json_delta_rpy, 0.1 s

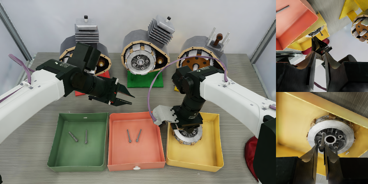R 321 -173 77, -12 14 -98, 97 24 -8, 9. L 371 40 187, 29 -55 -78, 81 -29 50, 18. Camera 4 0 709, 60 1 -80, 2 -100 0

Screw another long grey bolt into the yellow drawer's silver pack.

{"right": {"position": {"x": -1.6, "y": 0.4, "z": 0.1}, "rotation": {"roll": 0.1, "pitch": 0.0, "yaw": -3.5}, "grip": 0.00}, "left": {"grip": 0.20}}
